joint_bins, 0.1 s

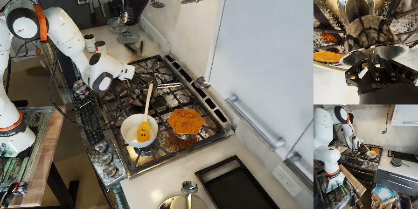R joints 28 27 -9 -133 -13 207 23, 618 257 133, 64 28 -72, -27 95 14, 27. Camera 608 -735 978, 5 70 -71, 100 -8 0

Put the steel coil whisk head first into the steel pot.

126 122 129 126 126 123 129 77
